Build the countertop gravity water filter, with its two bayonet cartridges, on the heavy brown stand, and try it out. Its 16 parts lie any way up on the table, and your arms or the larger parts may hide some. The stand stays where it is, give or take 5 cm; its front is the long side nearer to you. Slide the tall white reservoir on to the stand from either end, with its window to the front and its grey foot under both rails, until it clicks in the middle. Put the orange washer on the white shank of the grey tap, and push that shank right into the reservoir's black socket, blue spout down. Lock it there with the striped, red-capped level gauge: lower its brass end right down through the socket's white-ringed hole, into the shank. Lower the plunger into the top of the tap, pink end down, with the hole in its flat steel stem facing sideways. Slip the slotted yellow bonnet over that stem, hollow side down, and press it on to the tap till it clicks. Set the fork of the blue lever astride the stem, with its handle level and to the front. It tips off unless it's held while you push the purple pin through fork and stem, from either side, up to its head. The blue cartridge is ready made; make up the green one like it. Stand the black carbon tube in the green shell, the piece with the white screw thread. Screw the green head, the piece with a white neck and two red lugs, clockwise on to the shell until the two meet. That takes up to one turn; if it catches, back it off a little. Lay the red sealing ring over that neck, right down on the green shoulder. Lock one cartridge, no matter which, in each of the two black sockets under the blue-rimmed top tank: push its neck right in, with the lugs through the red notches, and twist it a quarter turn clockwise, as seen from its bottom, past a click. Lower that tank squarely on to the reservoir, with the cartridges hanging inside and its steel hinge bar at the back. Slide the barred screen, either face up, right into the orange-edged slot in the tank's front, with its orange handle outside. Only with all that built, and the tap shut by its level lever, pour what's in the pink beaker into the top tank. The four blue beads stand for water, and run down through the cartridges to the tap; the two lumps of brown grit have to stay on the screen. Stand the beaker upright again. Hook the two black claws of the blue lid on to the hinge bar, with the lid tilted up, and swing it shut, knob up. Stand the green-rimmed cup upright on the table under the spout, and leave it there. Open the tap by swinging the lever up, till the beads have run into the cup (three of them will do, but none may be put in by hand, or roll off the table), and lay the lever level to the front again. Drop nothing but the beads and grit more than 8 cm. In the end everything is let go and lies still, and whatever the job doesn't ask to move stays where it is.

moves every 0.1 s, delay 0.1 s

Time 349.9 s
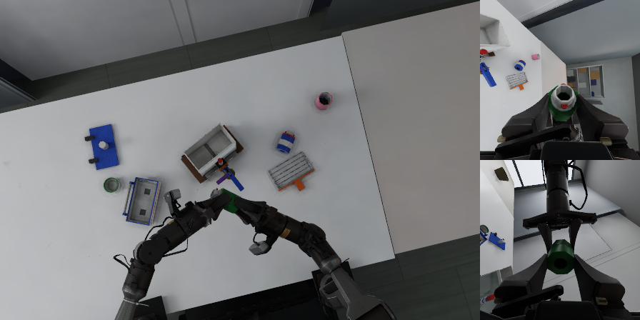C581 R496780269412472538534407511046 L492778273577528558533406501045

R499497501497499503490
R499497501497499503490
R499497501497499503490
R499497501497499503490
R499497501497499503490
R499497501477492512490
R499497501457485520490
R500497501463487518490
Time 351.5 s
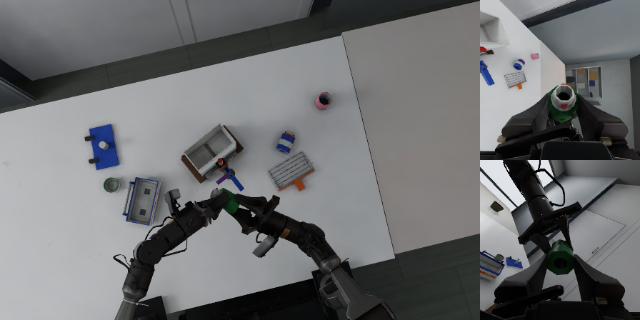C581 R495780269412471538546425548046 L492778273577527558532405502045

hold
hold
hold
hold
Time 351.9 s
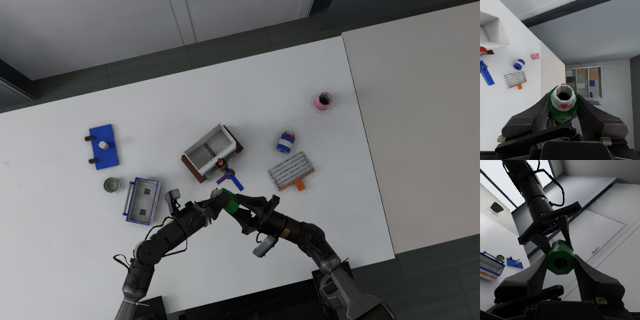C581 R495780269412471538546426549046 L492778273577527558532405502045

R500499501480493509490
R500499501460486518490
R500499501453483521490
R500500501455484520490
R500500501471490513490
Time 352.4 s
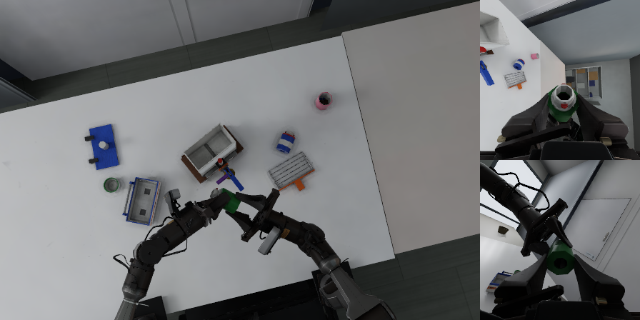C581 R495780269412471538548457576046 L492778273577527558531405502045

R500500501484495507490
R500500500493498503490
R500501501496499502490
R500501501497499501490
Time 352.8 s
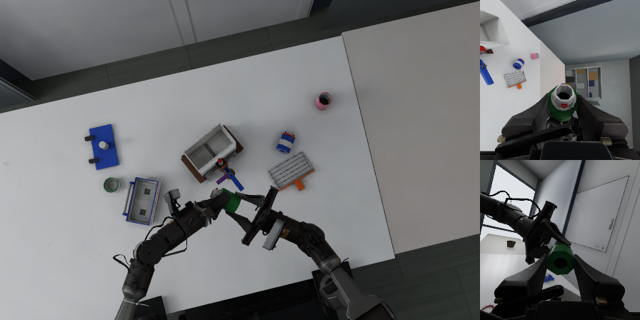C581 R495780269413470538546475585046 L492778273577527558531405503045

hold
R500500500482494508490
R500501501466488515490
R500501501469489513490
